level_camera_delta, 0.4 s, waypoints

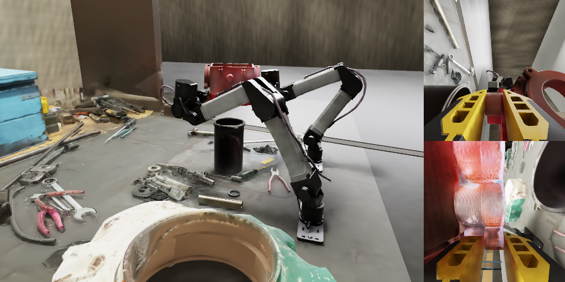R 165 278 1170, -47 0 -88, -1 100 1, 24. L -19 274 1192, 50 1 87, 2 -100 0, 24. Camera 563, 0 35 94, 100 0 0

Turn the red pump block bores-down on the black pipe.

R492517506500500498476 L492517502498493497476
